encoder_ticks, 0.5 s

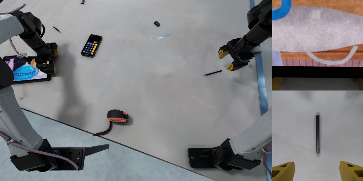R joints -14 121 103 -73 0 60, 391 -409 96, -1 1 -100, -96 -28 1, 54. L joints 13 136 110 -64 -4 -83, 442 424 13, -2 7 -100, 99 11 -1, 94. Camera 69 2 561, 37 -1 -93, -1 -100 1
1885,3419,3222,1212,2051,2726,54,2196,3597,3301,1316,2006,1099,94

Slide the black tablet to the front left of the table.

1885,3419,3222,1212,2051,2726,55,2266,3631,3359,1297,1954,1095,94
